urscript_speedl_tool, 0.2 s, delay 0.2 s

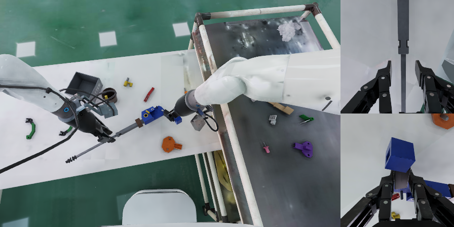R 37 732 238, -30 95 9, -63 -12 -76, 23. L -218 728 133, 27 95 -15, 50 -27 -83, 38. Camera 809, 5 95 32, 100 -5 0

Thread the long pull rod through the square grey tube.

speedl(in_tool([0.000, 0.000, 0.000, 0.00, 0.00, 0.00]), a=5) # right
rq_move(255) # right
speedl(in_tool([-0.047, 0.000, -0.004, 0.00, 0.01, 0.02]), a=5) # left
rq_move(148) # left
